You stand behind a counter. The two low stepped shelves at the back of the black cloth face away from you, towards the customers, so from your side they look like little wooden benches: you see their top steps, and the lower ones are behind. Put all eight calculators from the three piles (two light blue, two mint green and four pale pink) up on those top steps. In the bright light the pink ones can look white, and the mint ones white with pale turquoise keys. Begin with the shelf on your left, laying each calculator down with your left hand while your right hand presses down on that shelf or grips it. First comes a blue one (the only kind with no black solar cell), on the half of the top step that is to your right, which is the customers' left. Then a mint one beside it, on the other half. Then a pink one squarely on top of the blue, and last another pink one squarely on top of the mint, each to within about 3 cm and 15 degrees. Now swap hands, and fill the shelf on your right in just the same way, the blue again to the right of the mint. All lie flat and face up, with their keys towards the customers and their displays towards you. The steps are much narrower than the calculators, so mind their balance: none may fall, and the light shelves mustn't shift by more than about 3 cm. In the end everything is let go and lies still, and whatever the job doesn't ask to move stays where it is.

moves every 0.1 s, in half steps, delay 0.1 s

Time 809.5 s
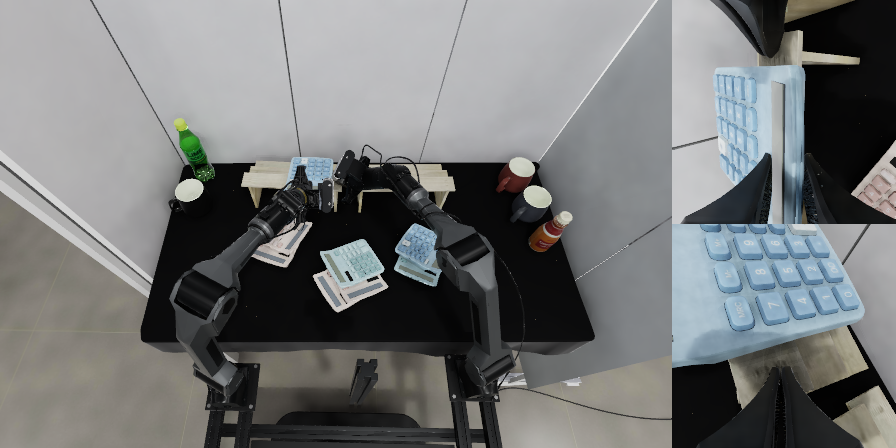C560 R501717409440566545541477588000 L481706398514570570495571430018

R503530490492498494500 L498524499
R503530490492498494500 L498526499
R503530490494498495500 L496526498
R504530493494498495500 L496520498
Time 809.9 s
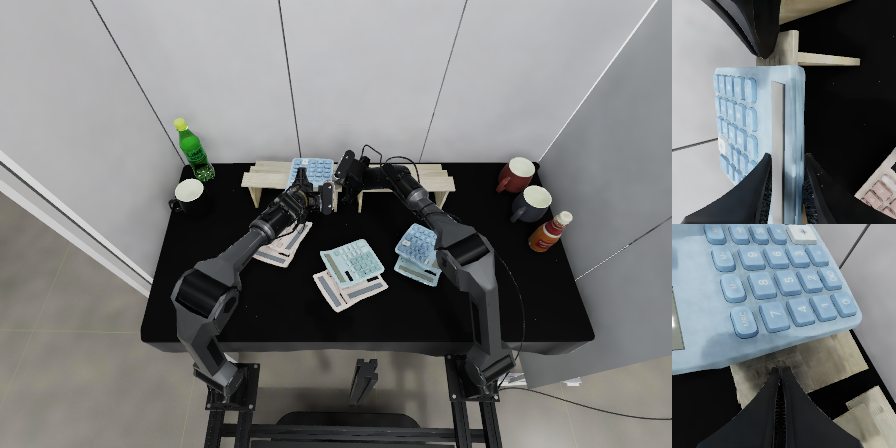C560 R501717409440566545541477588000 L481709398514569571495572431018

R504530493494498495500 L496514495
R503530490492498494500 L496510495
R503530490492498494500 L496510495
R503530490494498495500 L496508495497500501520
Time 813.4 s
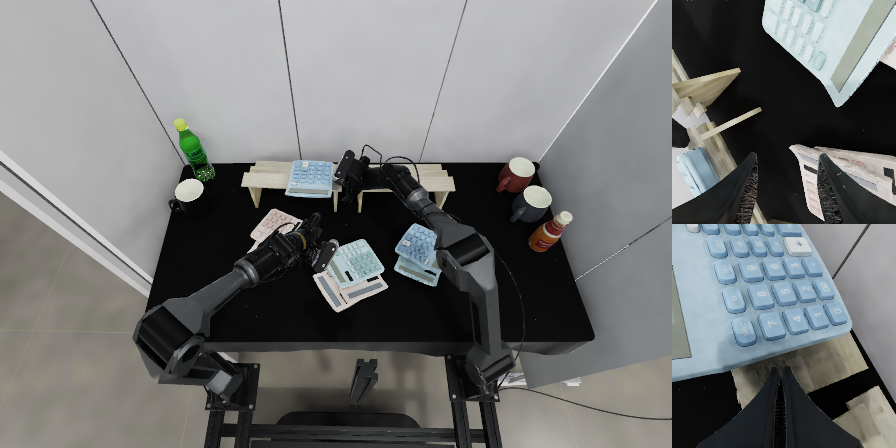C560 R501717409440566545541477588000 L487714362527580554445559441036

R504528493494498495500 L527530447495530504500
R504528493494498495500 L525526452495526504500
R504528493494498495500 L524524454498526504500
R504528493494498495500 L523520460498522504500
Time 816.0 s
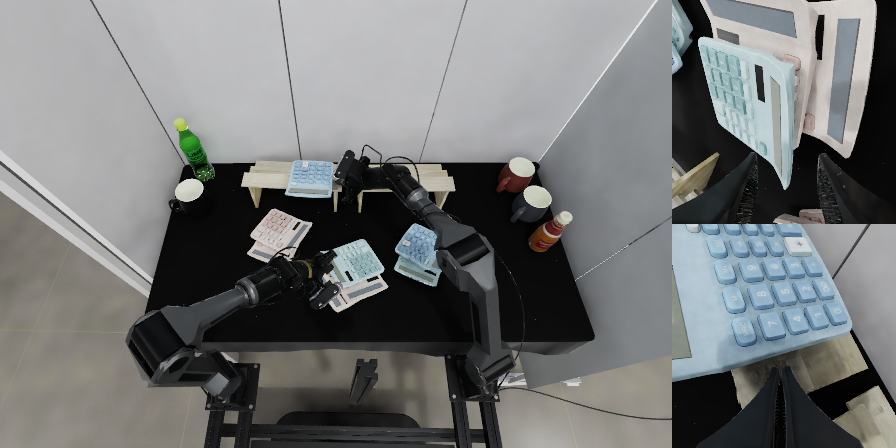C560 R501717409440566545541477588000 L494724345536584541426552458036

R504528493494498495500 L523544521
R504528493494498495500 L521550524
R504528493494498495500 L516542522
R504528493494498495500 L511536519
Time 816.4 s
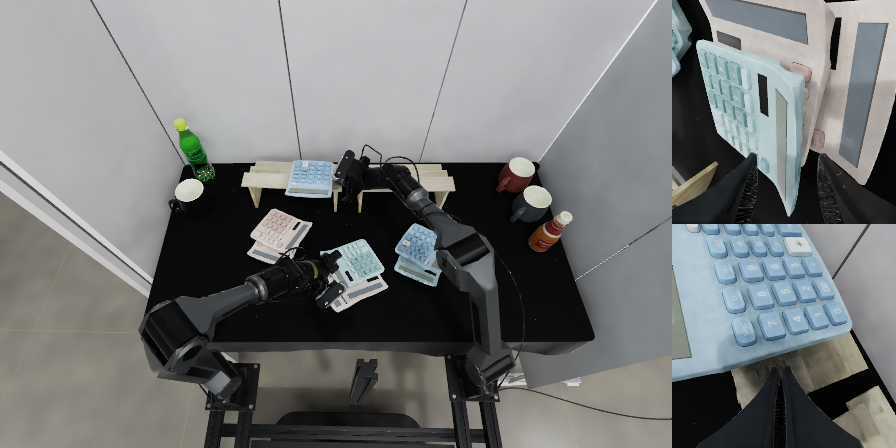C560 R501717409440566545541477588000 L498730347538583540428554457036

R504528493494498495500 L504522513
R504528493494498495500 L500514509
R504528493494498495500 L496508507500498500487
R504528493494498495500 L496506507500500500487
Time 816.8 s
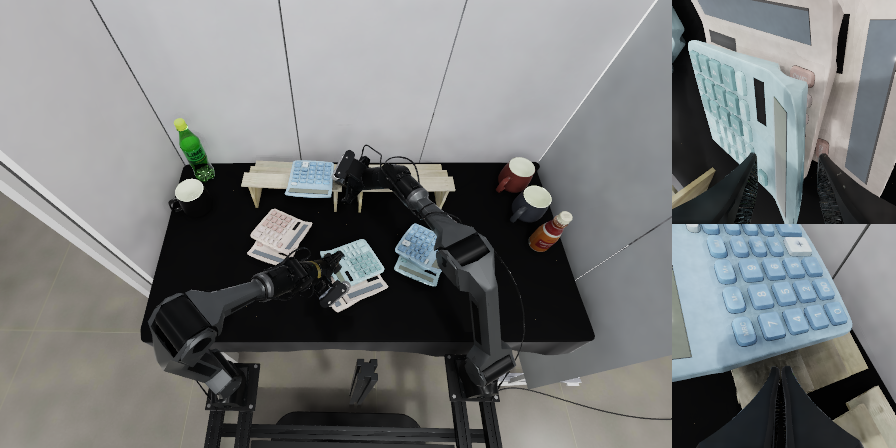C560 R501717409440566545541477588000 L499732349538583541428555458030

R504528493494498495500 L495508506499500502493
R504528493494498495500 L495508504
R504528493494498495500 L496506503
R504528493494498495500 L496504503
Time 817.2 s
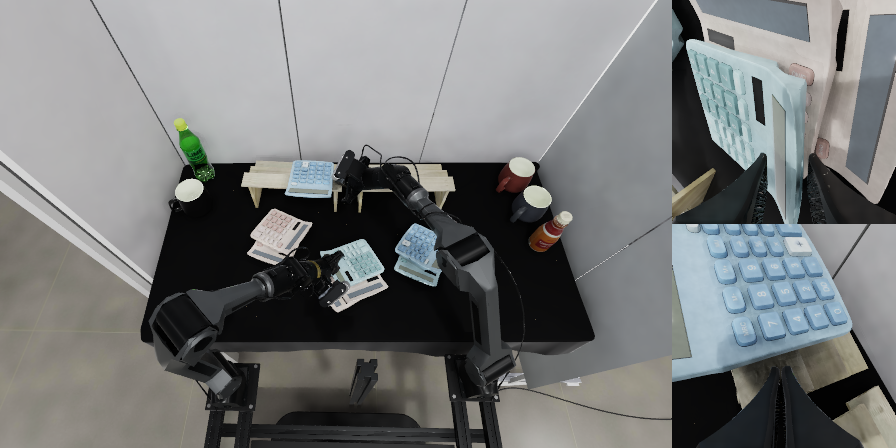C560 R501717409440566545541477588000 L499733349538583541427554458023

R504528493493498496500
R504528493493500496500
R504528493494498495500 L500500500500500500477
R504528493494498495500 L501500498500500500477
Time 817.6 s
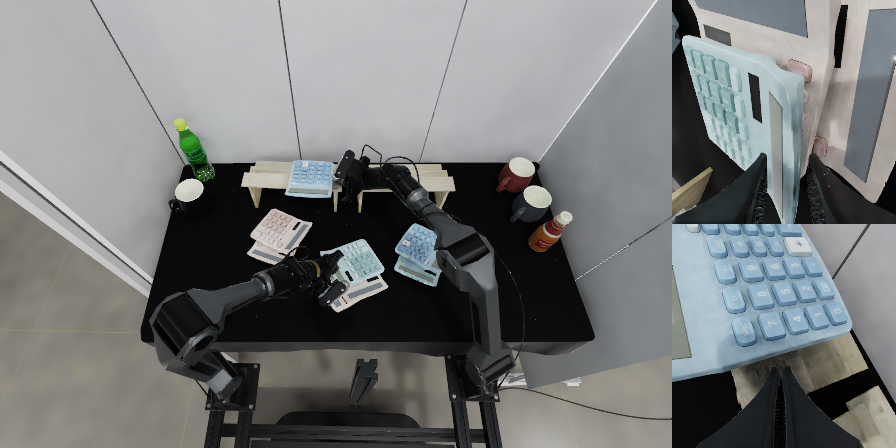C560 R501717409440566545541477588000 L498733349538583541427554457020

R504528493494498495500 L501500498500500500486
R504528493494498495500 L501500498500500500486
R504528493493500496500 L500500500500500500486
R504528493493500496500 L500486500
R504528493494498495500 L500472500
R504528493494498495500 L500448500
R504528493494498495500 L502428501
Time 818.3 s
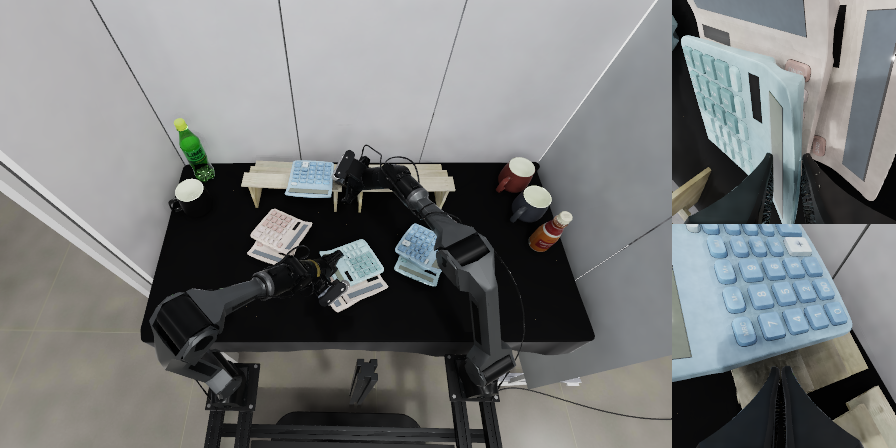C560 R501717409440566545541477588000 L498732349536585539426552456016

R504528493494498495500 L505436503
R504528493494498495500 L510452503505502494490
R504528493494498495500 L510470503505502496490
R504528493494498495500 L510476503505502496490
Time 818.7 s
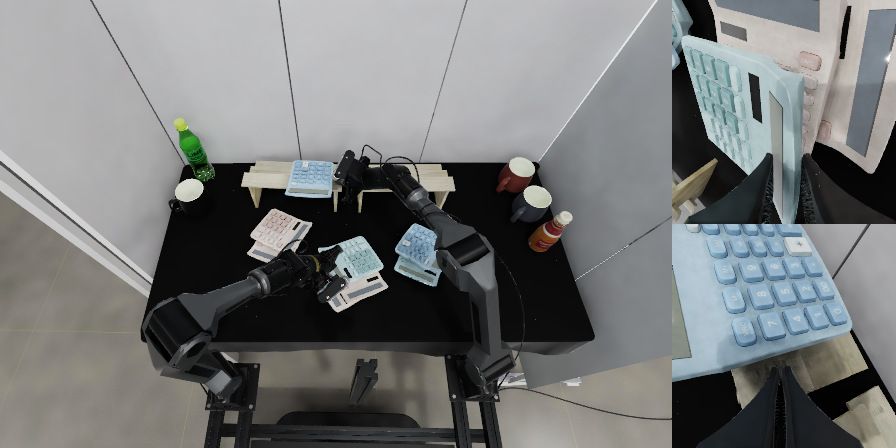C560 R501717409440566545541477588000 L497727349535585539426551455016

R504528493494498495500 L510476503505502496490
R504528493494498495500 L510476503505502494490
R504528493493498496500 L507478504505502496490
R504528493494498495500 L505486503
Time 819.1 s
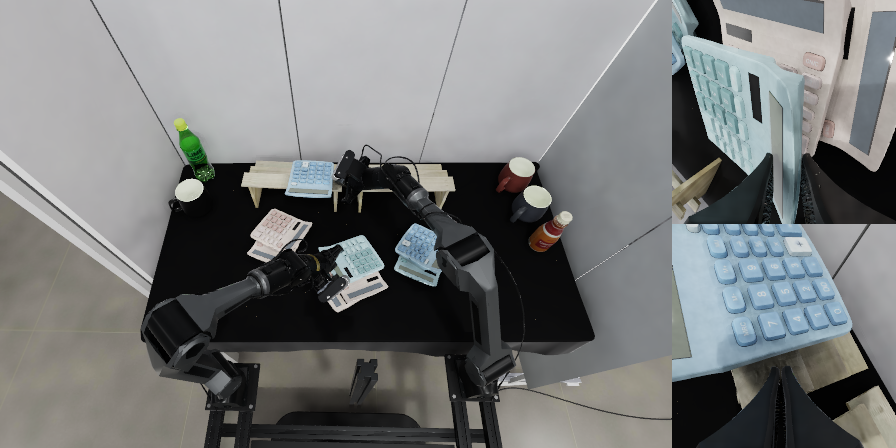C560 R501717409440566545541477588000 L498725349537584540427553457016

R504528493494498495500 L504492502
R504528493494498495500
R504528493493500496500
R504528493493500496500
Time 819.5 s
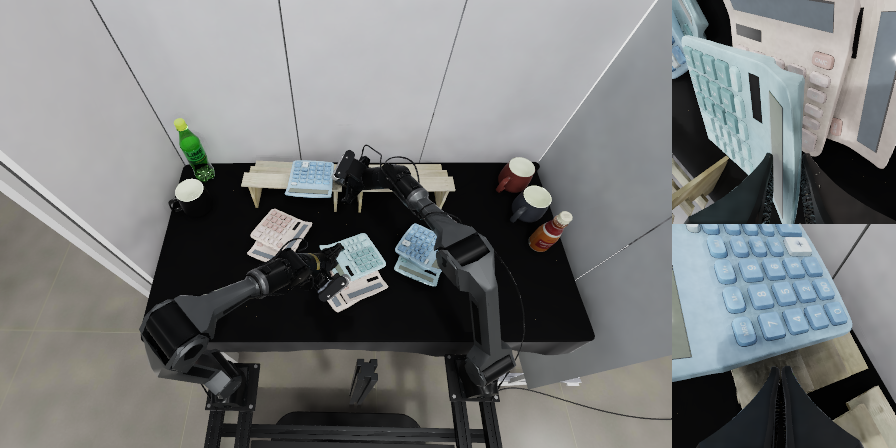C560 R501717409440566545541477588000 L499724349538584540427553457016

R504528493494498495500
R504528493494498495500 L471492503500490500490
R504528493494498495500 L443482507499482502490
R504528493494498495500 L443486507498482504490
R504528493494498495500 L428492508497480505490
R504528493494498495500 L418494507498478508490
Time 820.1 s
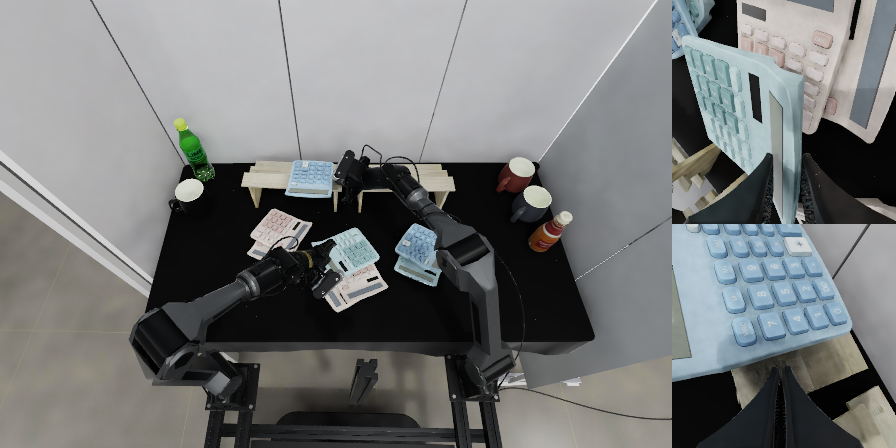C560 R501717409440566545541477588000 L492720350535583543431554452016

R504528493494498495500 L406490508498474508490
R504528493494498495500 L430496505499480506490
R504528493494498495500 L429494506499480506490
R504528493494498495500 L423492505499476506490
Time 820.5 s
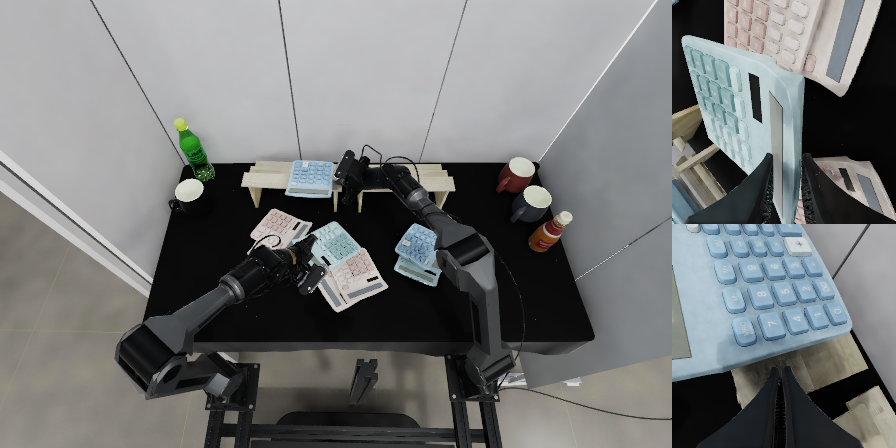C560 R501717409440566545541477588000 L481716352528583547436553445016

R504528493494498495500 L409488507499472506490
R504528493493498496500 L430496505499478506490
R504528493493500496500 L427496506498478508490
R504528493494500495500 L422494507500474509490
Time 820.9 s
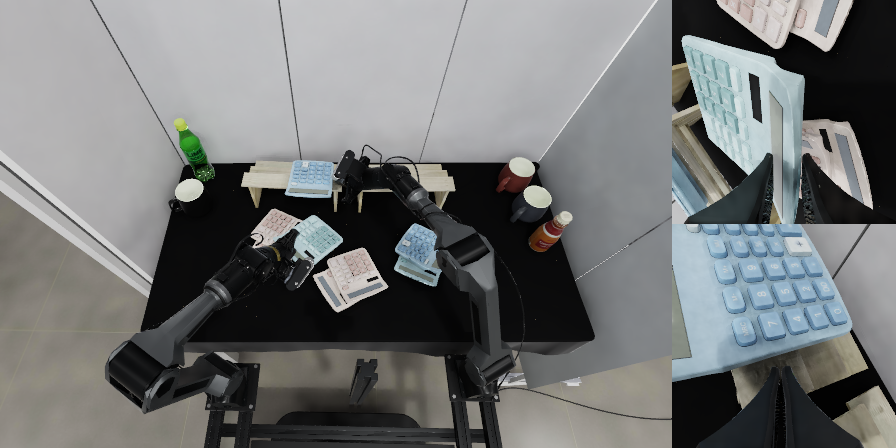C560 R501717409440566545541477588000 L470713353521583551442553438016

R504528493494498495500 L408488509500468509490
R504528493494498495500 L404484512500466509490
R504528493494498495500 L402482515500464509490
R504528493494498495500 L415482517503468508490
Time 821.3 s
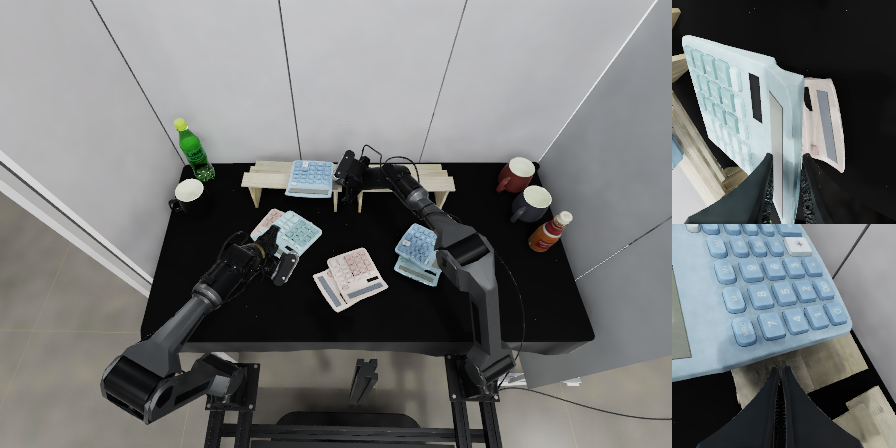C560 R501717409440566545541477588000 L458711354511584553451551430016

R504528493494498495500 L417478525504464506490
R504528493494498495500 L416476531504462506490
R504528493494498495500 L429480529502466505490
R504528493494498495500 L442486547502468505490
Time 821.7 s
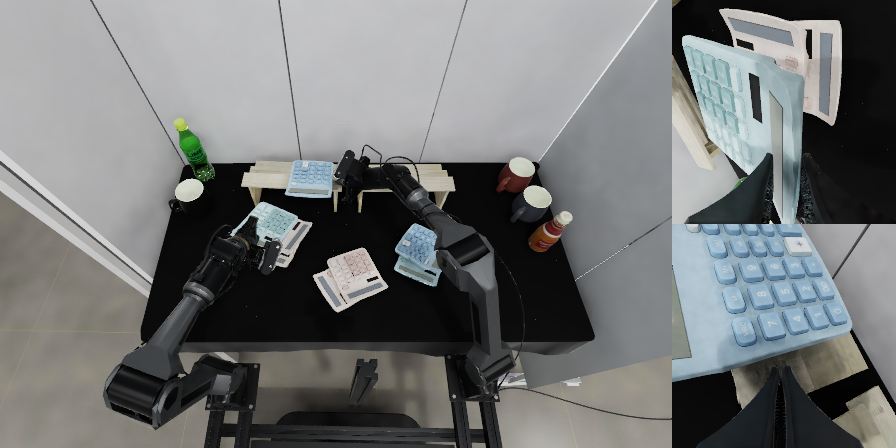C560 R501717409440566545541477588000 L444705359497582557466553422016

R504528493494498495500 L452490563500468504490
R504528493494498495500 L458492568501468503490
R504528493493498496500 L475496575502472501490
R504528493493498496500 L493502580502476501490
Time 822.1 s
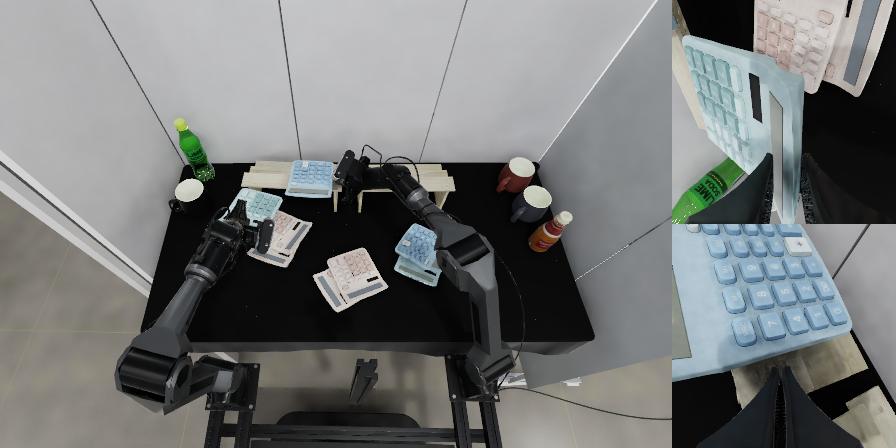C560 R501717409440566545541477588000 L439702369488581557478554419016

R504528493494498495500 L503506587502478501490
R504528493494498495500 L503508560502486501490
R504528493494498495500 L510510559502488501490
R504528493493500496500 L515512559502488501490
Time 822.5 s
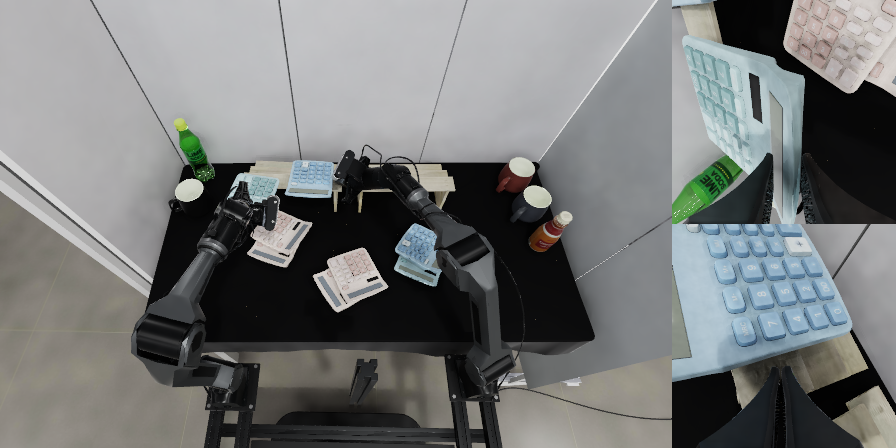C560 R501717409440566545541477588000 L440702380484581557485555418016

R504528493493500496500 L519510564504488502490
R504528493494498495500 L516512556504490502490
R504528493494498495500 L508510538501492503490
R504528493494498495500 L504512531501494503490
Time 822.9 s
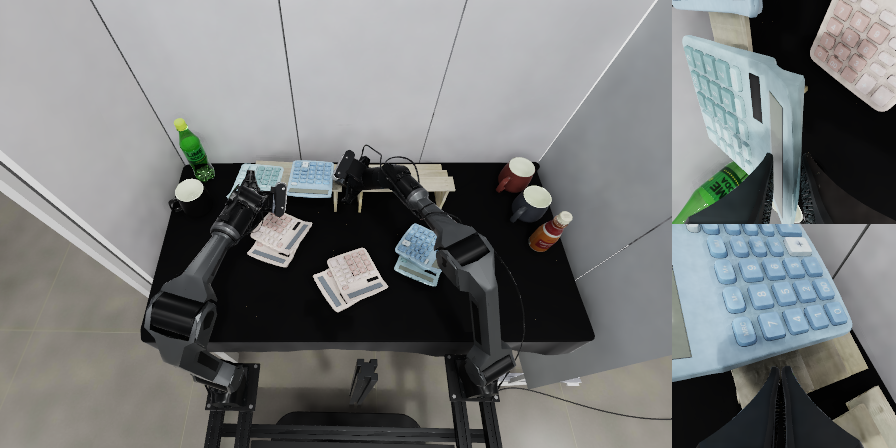C560 R501717409440566545541477588000 L444703389481579558491557419016

R504528493494498495500 L503510529501494503490
R504528493494498495500 L504512527501494503490
R504528493494498495500 L503510524501494503490
R504528493494498495500 L501510521
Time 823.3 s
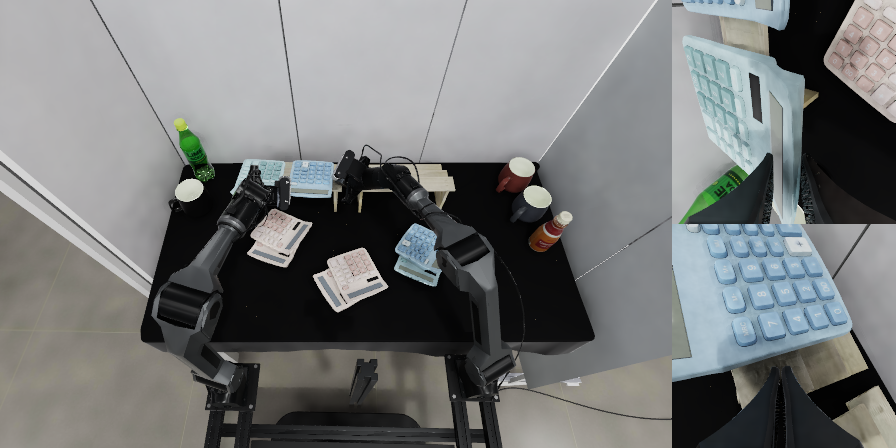C560 R501717409440566545541477588000 L446703393480579559493558419016

R504528493494498495500 L501510521
R504528493493498496500 L502510519
R504528493493498496500 L502510519500496504490
R504528493494498495500 L498510513
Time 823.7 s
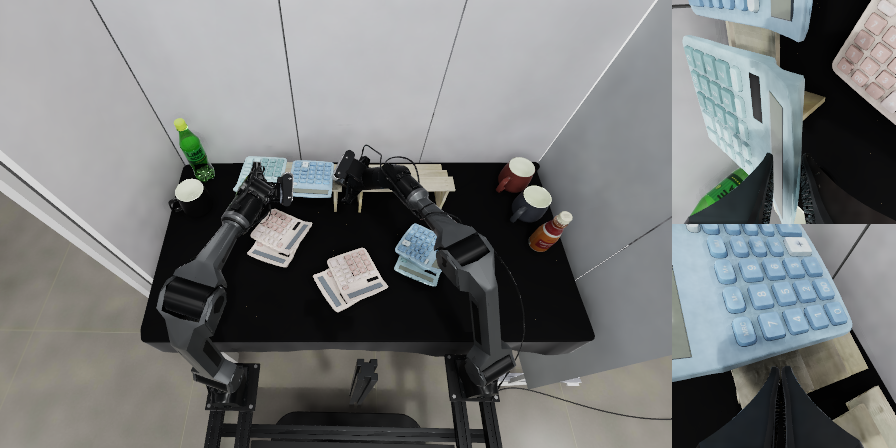C560 R501717409440566545541477588000 L447704396480578559494559419016

R504528493494498495500 L495510509
R504528493494498495500 L493508505
R504528493493500496500 L494508504
R504528493493500496500 L494508504
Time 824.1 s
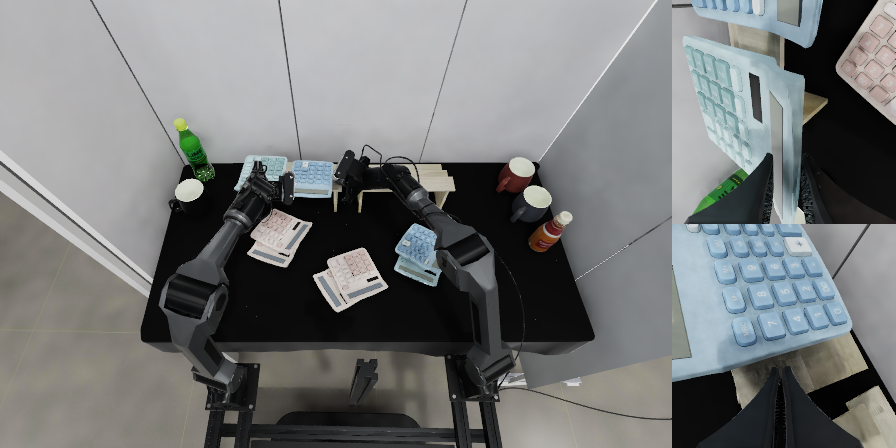C560 R501717409440566545541477588000 L447704396479578559494559419016

R504528493494498495500 L494508504
R504530493494498495500 L495508504
R504528493494498495500 L496506503
R504528493494498495500
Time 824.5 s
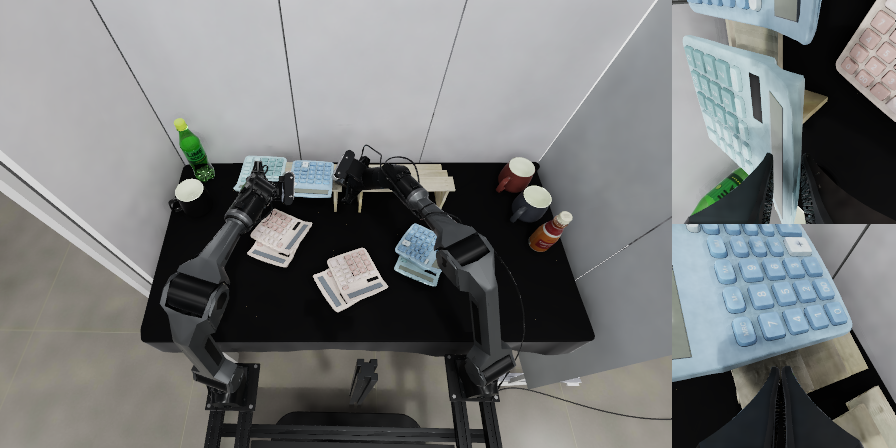C560 R501717409440566545541477588000 L446705397478578558494559419016

R504528493493498496500
R504528493494498495500
R504528493494498495500 L500508504503500499490
R504528493494498495500 L500514509504502497490
R504528493493500496500 L502520514506502496490
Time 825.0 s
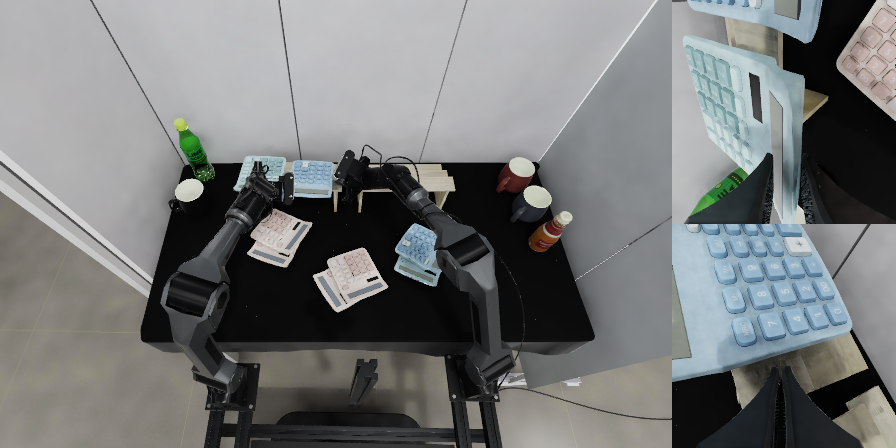C560 R501717409440566545541477588000 L446705397477578559494559420016

R504528493493500496500 L501520512
R504528493494498495500 L498520508
R504528493494498495500 L495520504
R504528493494498495500 L496520503
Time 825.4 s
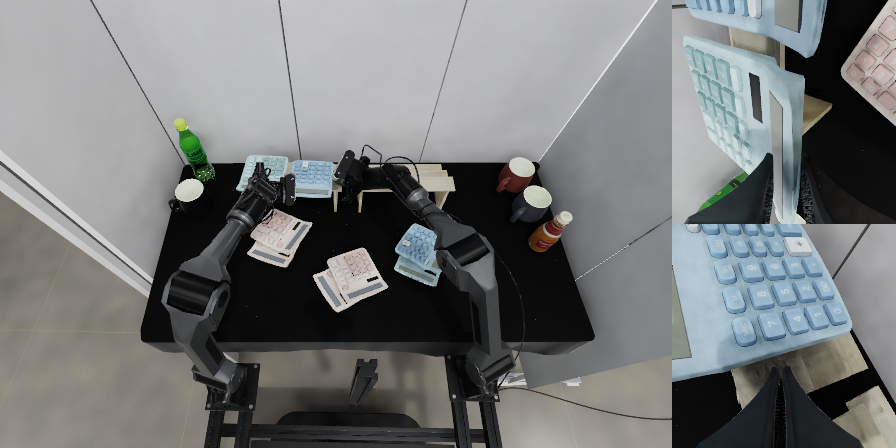C560 R501717409440566545541477588000 L447707399479577561494561421016

R504528493494498495500 L496522503
R504528493494498495500 L496520503
R504528493494498495500 L496516503
R504528493493498496500 L497512501
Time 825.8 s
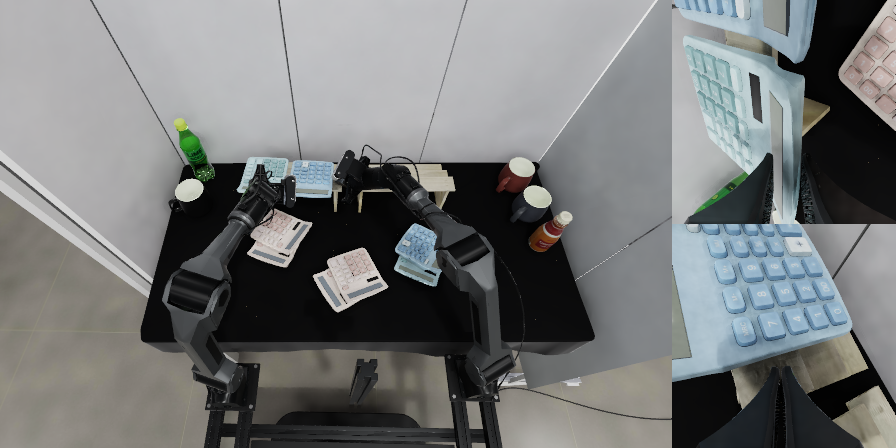C560 R501717409440566545541477588000 L447710399479577561494561421016

R504528493494498495500 L496508500
R504528493494498495500 L496506500
R504528493494498495500 L496506500501502498520
R504528493493500496500 L497506501501502498520
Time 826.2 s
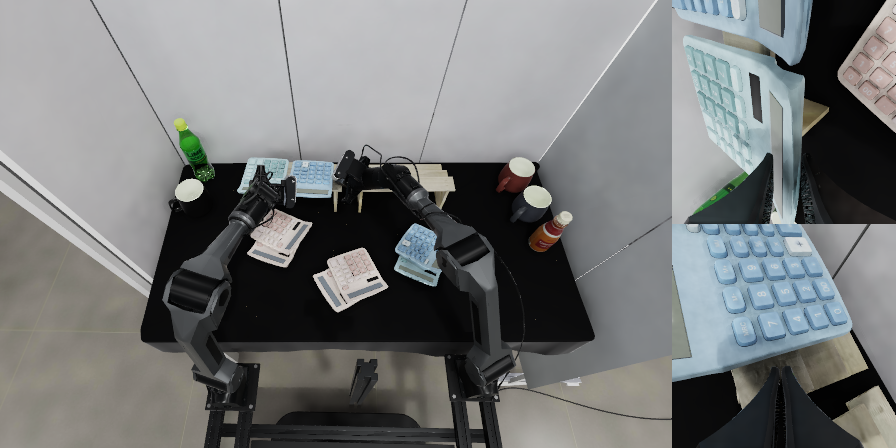C560 R501717409440566545541477588000 L447710399479577561494561421019

R504528493493500496500 L497504501500500500515
R504528493494498495500 L497504496
R504530493494498495500 L496504495
R504528493494498495500 L497504496
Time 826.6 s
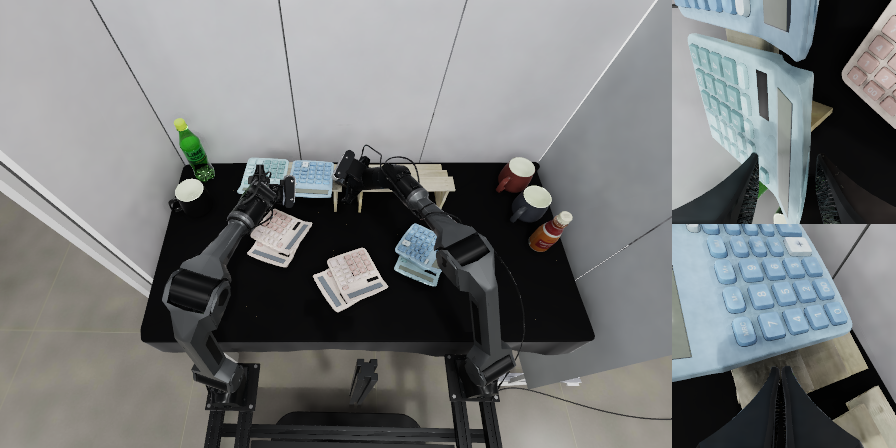C560 R501717409440566545541477588000 L446710399479576561494562421034

R504528493494498495500 L497504496
R504528493493498496500 L497502496
R504528493494498495500 L497502496
R504528493494498495500
R504528493494498495500
R504528493493500496500
R504528493493500496500
R504528493494498495500
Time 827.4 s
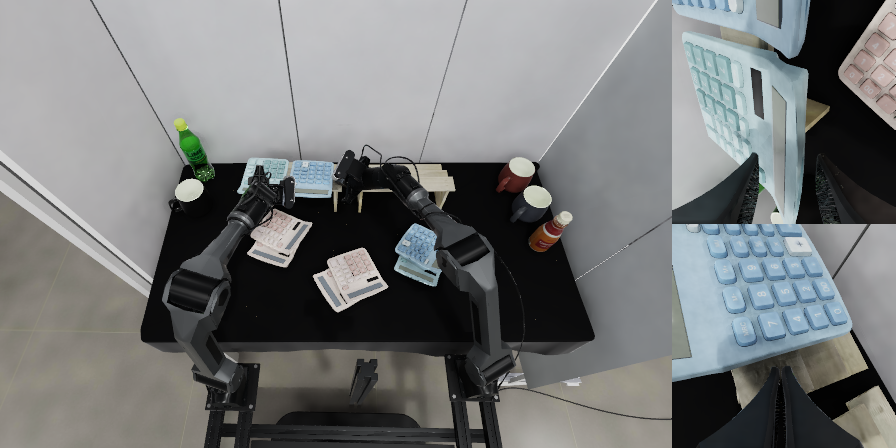C560 R501717409440566545541477588000 L446711399479576561494561421034

R504528493494498495500
R504528493494498495500 L504486488
R504528493494498495500 L508470475
R504528493494498495500 L519458458501494494495
R504528493494498495500 L535454446502488487495
R504528493493498496500 L547476443504476479500
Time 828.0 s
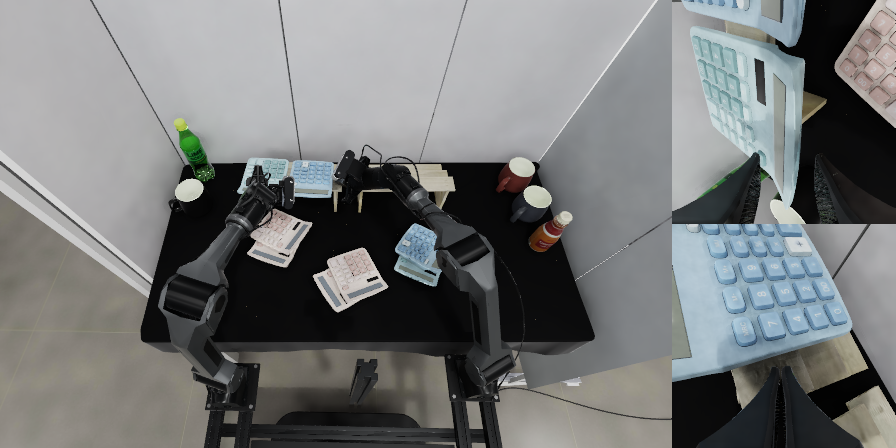C560 R501717409440566545541477588000 L447705394478576561497562421030

R504528493493498496500 L553498444505468473500
R504528493494498495500 L559522447506462471500
R504528493494498495500 L561532451507460474500
R504528493494498495500 L562540453510460476500
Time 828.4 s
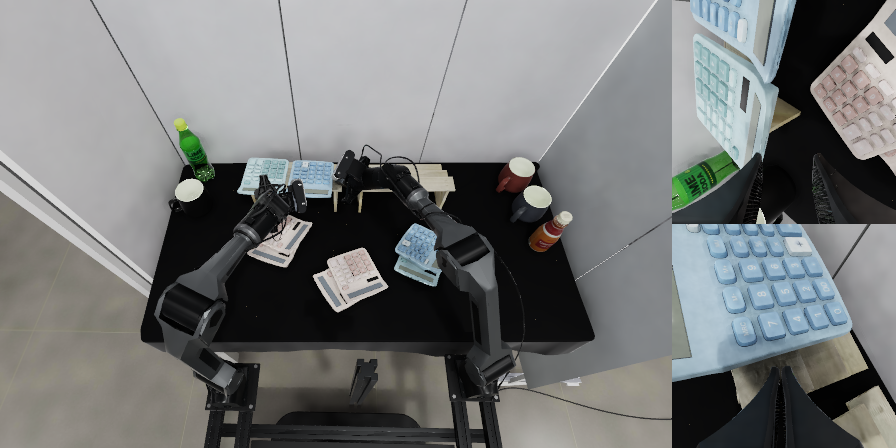C560 R501717409440566545541477588000 L456707385477578558521562425030

R504528493494500495500 L560546457510462476500
R504528493493500496500 L541536472508474484500
R504528493494498495500 L541542474507476486500
R504528493494498495500 L546550472507474486500
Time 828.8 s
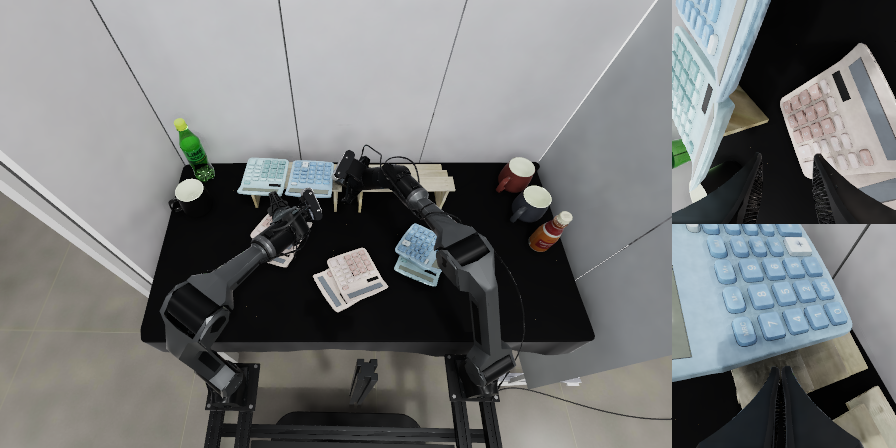C560 R501717409440566545541477588000 L464712379475577559541563434030

R504528493494498495500 L541544476505478489500
R504528493494498495500 L537546476505478489500
R504528493494498495500 L532542476505480491500
R504528493494498495500 L532542478505480491500
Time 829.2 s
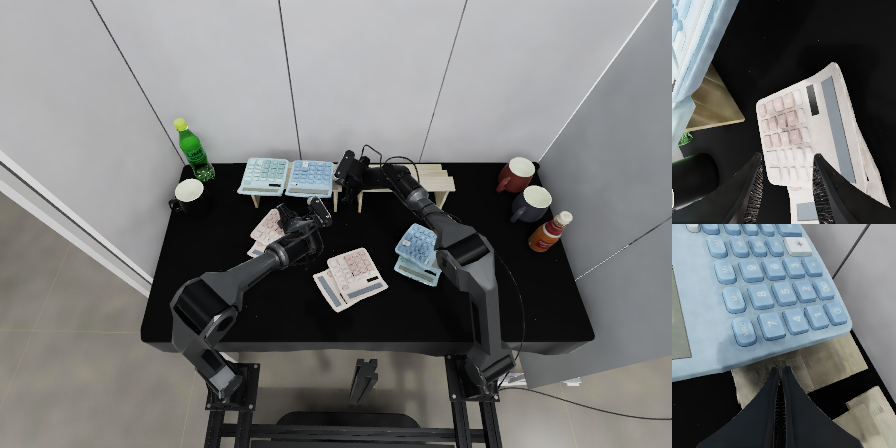C560 R501717409440566545541477588000 L470719374473577558554562443030

R504528493494498495500 L528538481504484493500
R504528493494498495500 L517526489502490496500
R504528493494498495500 L514522489504492497500
R504528493494498495500 L512522490503494499500
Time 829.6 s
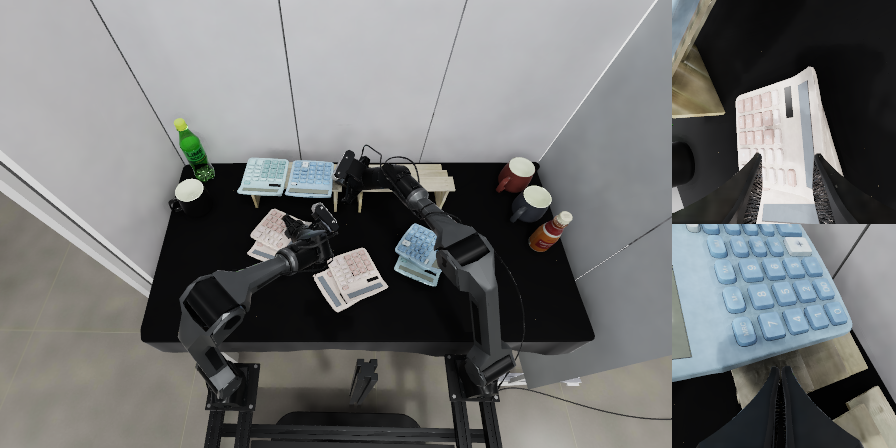C560 R501717409440566545541477588000 L473723372471577557561561449030

R504528493493498496500 L514524491503494499500
R504528493493498496500 L514522491503494499500
R504528493494498495500 L514522491
R504528493494498495500 L512520490501496498500
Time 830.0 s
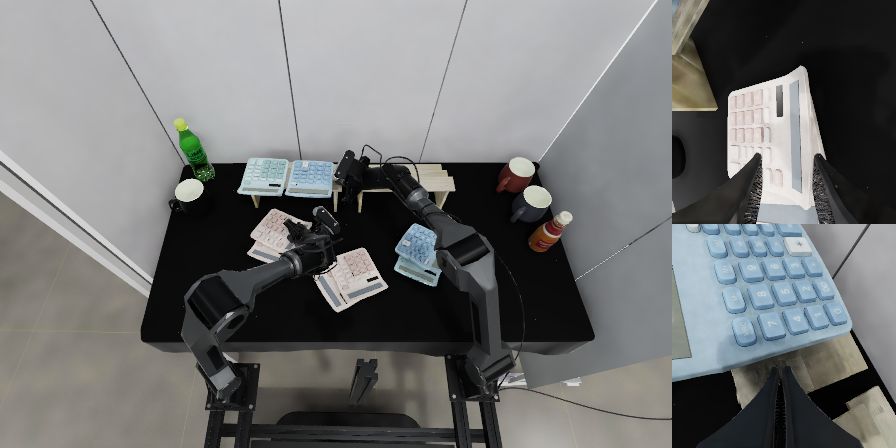C560 R501717409440566545541477588000 L474725371470576558564561453030

R504528493494498495500 L511520492501496498500
R504528493493500496500 L510516494
R504528493493500496500 L508512497
R504528493494498495500 L507510499
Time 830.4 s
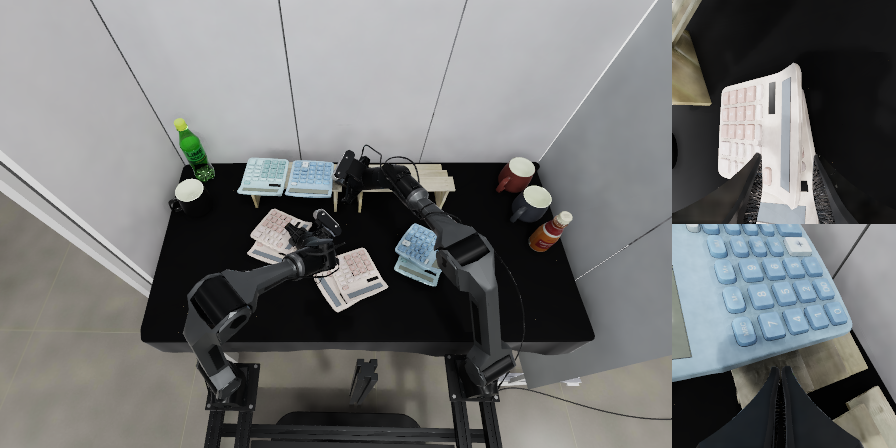C560 R501717409440566545541477588000 L474727370470576557567560456030

R504528493494498495500 L507508499
R504528493494498495500 L507508499
R504528493494498495500 L507508499
R504528493494498495500 L505506498
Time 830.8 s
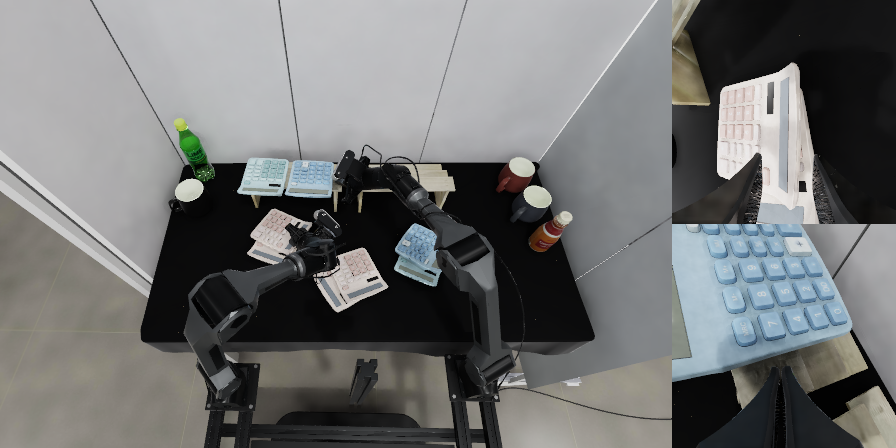C560 R501717409440566545541477588000 L475727370470576557566560455030

R504528493494498495500 L503504499
R504528493493498496500
R504528493493498496500
R504528493494498495500
R504528493494498495500 L498514513
R504528493494498495500 L494530524502502496500
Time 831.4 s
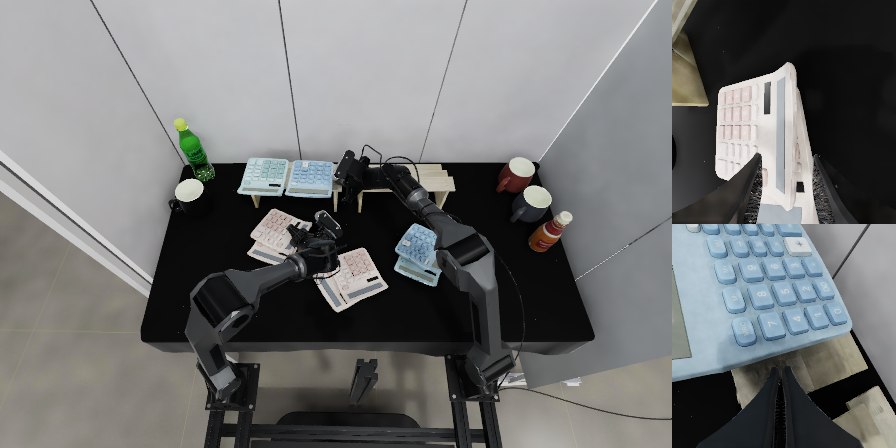C560 R501717409440566545541477588000 L475728369469576557565561455030

R504528493493500496500 L490538533
R504528493493500496500 L486540536
R504528493494498495500 L486532531
R504528493494498495500 L485524524
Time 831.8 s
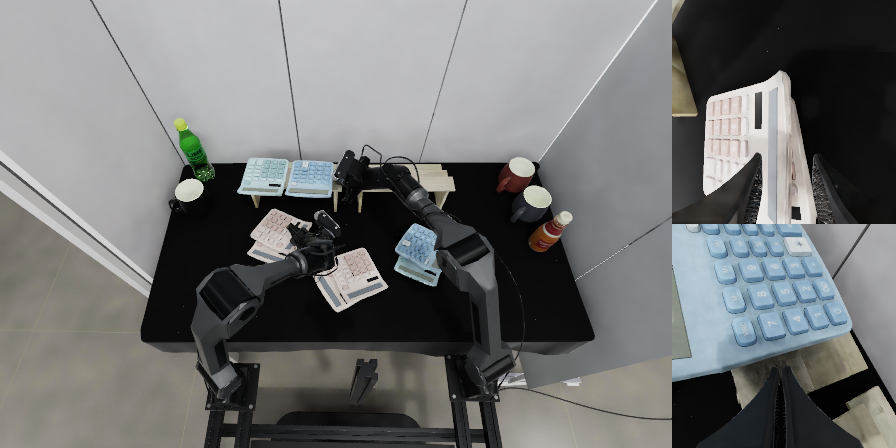C560 R501717409440566545541477588000 L474735374471576558566560454030

R504528493494498495500 L490512515
R504528493494498495500 L492504507
R504528493494498495500 L494500504503498499489
R504528493494498495500 L494500504503498499489
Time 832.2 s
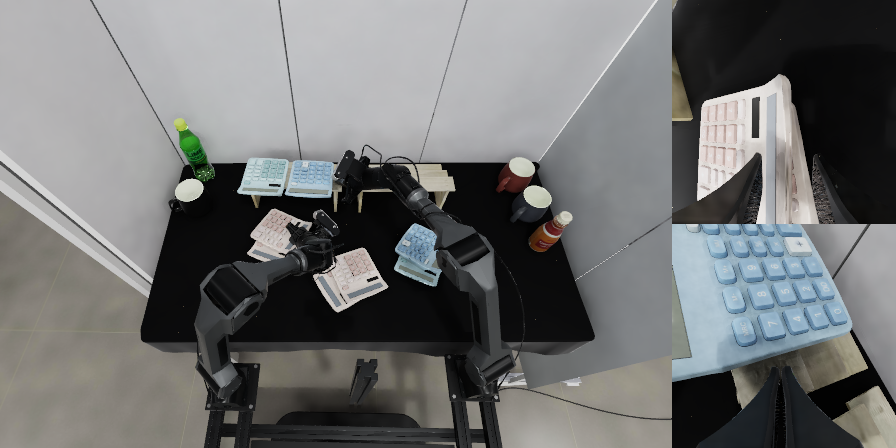C560 R501717409440566545541477588000 L473737376471576559566560454024

R504528493493498496500 L494500504501498498494
R504528493493498496500 L496498503
R504528493494498495500 L496498503
R504528493494498495500
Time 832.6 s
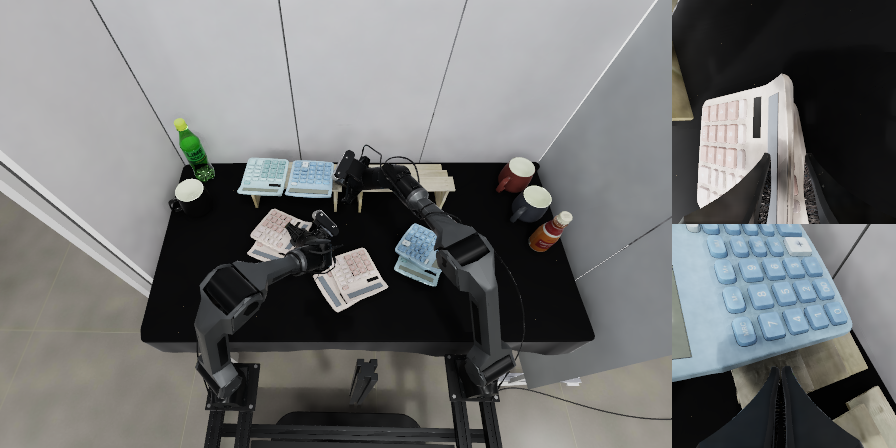C560 R501717409440566545541477588000 L473737376471576559566560455019

R504528493494498495500
R504528493493500496500
R504528493493500496500 L500498500500500500482
R504528493494498495500 L500498500501500498482
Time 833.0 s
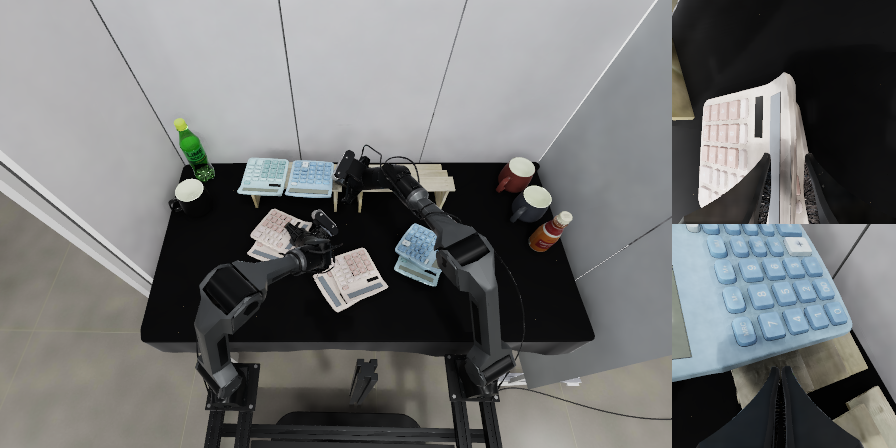C560 R501717409440566545541477588000 L473737376471576559566560455013

R504528493494498495500 L500500500501500498489
R504528493494498495500 L500498500501500498489
R504528493494498495500 L500500500500500500489
R504528493494498495500 L500486500
R504528493494498495500 L500470500
R504528493493498496500 L500448500
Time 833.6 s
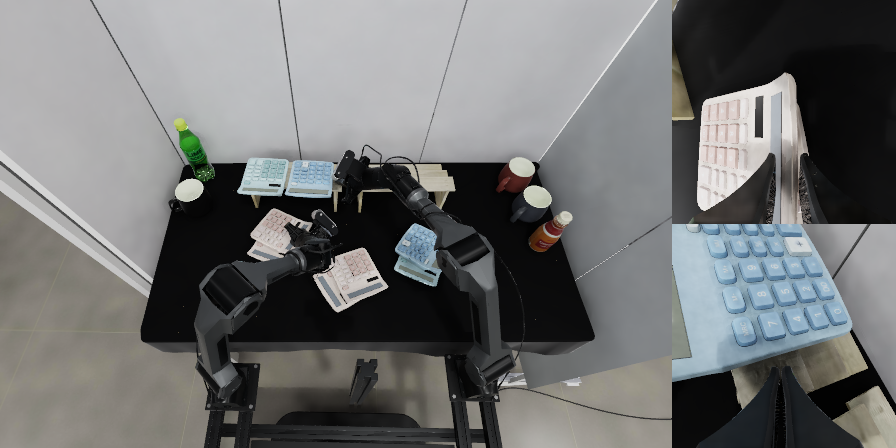C560 R501717409440566545541477588000 L473736376472576558566560454013

R504528493493498496500 L499428502
R504528493494498495500 L498438504
R504528493494498495500 L498460504
R504530493494498495500 L498480504
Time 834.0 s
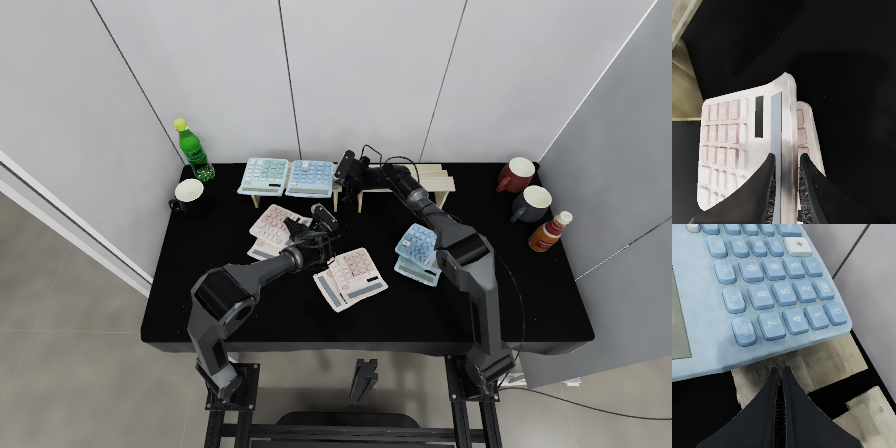C560 R501717409440566545541477588000 L473729376472577558566559454013

R504528493493500496500 L499486502
R504528493493500496500 L499484502
R504528493494498495500 L498484504
R504528493494498495500 L499486502
